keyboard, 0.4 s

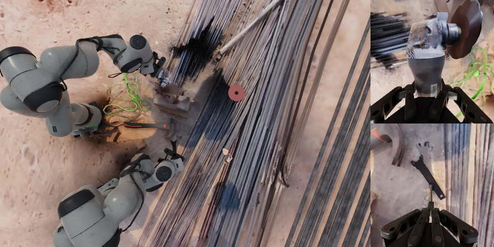R -90 1292 -148, 1 100 1, 88 0 -47, 4. L -194 1210 413, 0 100 0, -55 0 -84, 66. Camera 1305, 1 100 7, 100 -1 0

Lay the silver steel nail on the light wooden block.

R> r22 x4 L> x41
